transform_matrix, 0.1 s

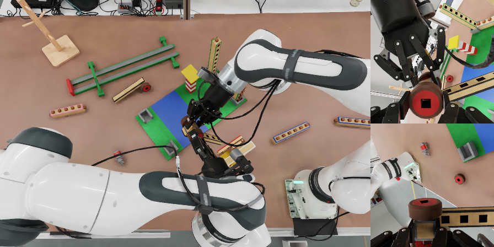R 168 -3 334, -52 58 -63, 1 -73 -68, 32. L 126 -18 348, 86 36 -35, -16 -47 -87, 51. Camera -87 15 1036, 35 1 -94, -1 -100 -1
right matrix: 0.855 0.008 -0.519 0.168 0.358 -0.733 0.578 -0.003 -0.376 -0.680 -0.629 0.334; gripper: 0.032
left matrix: 0.476 -0.162 0.864 0.126 -0.807 -0.471 0.356 -0.018 0.350 -0.867 -0.355 0.348; gripper: 0.051

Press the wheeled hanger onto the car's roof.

right matrix: 0.854 0.009 -0.520 0.168 0.360 -0.733 0.577 -0.003 -0.376 -0.680 -0.629 0.334; gripper: 0.000
left matrix: 0.478 -0.160 0.864 0.129 -0.806 -0.470 0.359 -0.016 0.349 -0.868 -0.354 0.347; gripper: 0.012
